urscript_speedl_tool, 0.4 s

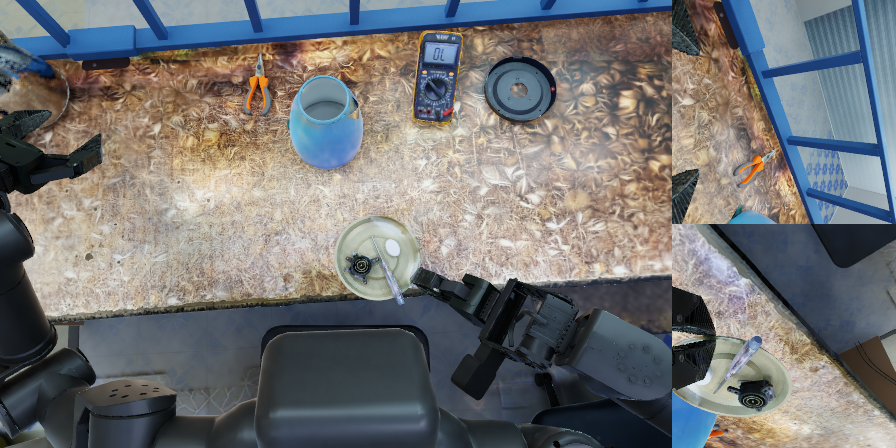R 124 829 80, -55 76 34, -65 -65 40, 4. L -438 724 337, 33 58 75, 91 1 -41, 95. Camera 1271, -2 98 21, 100 2 0

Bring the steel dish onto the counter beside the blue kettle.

speedl(in_tool([0.008, 0.029, 0.039, 0.00, -0.02, 0.01]), a=5) # right
rq_move(255) # right
speedl(in_tool([0.000, 0.000, 0.000, 0.00, 0.00, 0.00]), a=5) # left
rq_move(0) # left
